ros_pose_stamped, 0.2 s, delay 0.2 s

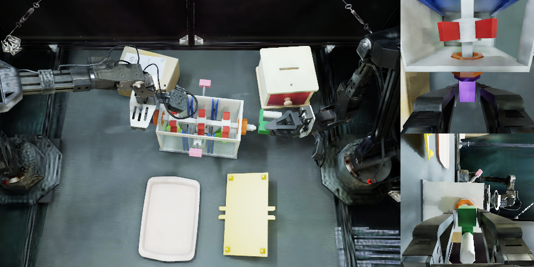R 93 -212 107, -24 97 -1, -3 1 100, 28. L 132 124 107, 1 0 -100, -99 11 -1, 24. Camera -308 -24 1066, 37 0 -93, 0 -100 0
right_pose: {position: {x: 0.0926, y: -0.2117, z: 0.1071}, orientation: {x: 0.095, y: -0.705, z: -0.699, w: 0.077}}
right_gripper: {position: 0.0277}
left_pose: {position: {x: 0.1318, y: 0.1240, z: 0.1075}, orientation: {x: -0.666, y: 0.746, z: -0.003, w: 0.002}}
left_gripper: {position: 0.0239}

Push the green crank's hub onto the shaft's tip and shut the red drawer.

right_pose: {position: {x: 0.0908, y: -0.2108, z: 0.1078}, orientation: {x: 0.082, y: -0.707, z: -0.698, w: 0.080}}
right_gripper: {position: 0.0000}
left_pose: {position: {x: 0.1318, y: 0.1242, z: 0.1074}, orientation: {x: -0.666, y: 0.746, z: -0.003, w: 0.002}}
left_gripper: {position: 0.0000}
